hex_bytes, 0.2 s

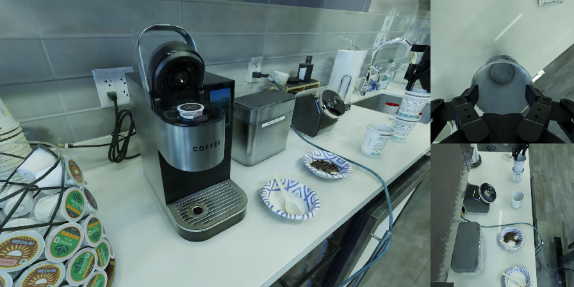R 818 211 830, 0 100 0, 99 0 -16, 66. Camera 435, 0 49 87, 100 -1 0

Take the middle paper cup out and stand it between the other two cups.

7FE7FF808800800800397
